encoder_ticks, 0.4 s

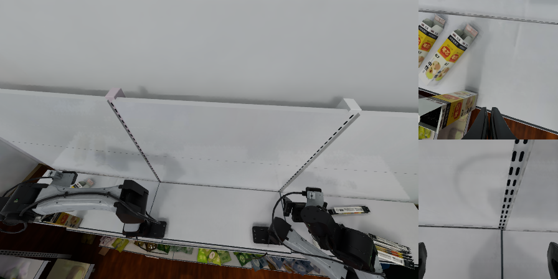R joints 53 9 53 -92 41 35, 104 -353 233, 83 1 -55, 1 -100 0, 98. L joints 98 67 81 -85 30 87, 54 528 277, 46 35 -82, 18 -94 -30, 5. Camera -121 -12 882, 62 3 -78, 5 -100 0
2646,2149,2652,1007,2513,2449,98,3166,2808,2970,1076,2390,3038,5

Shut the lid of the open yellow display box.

2646,2149,2652,1007,2513,2449,98,3204,2829,2999,1062,2392,3090,5
